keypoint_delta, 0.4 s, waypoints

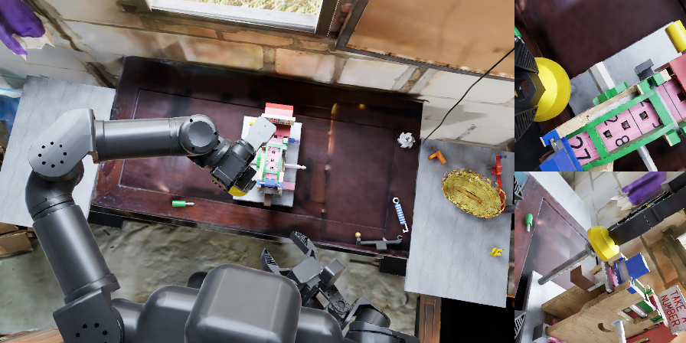R 43 1225 66, -60 22 77, 75 49 45, 94. L -49 1164 205, 0 100 0, 80 0 -61, 32. Camera 1376, 0 98 19, 100 0 0

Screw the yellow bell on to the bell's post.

R500500500503502502497498498 L499519499497499501504500495
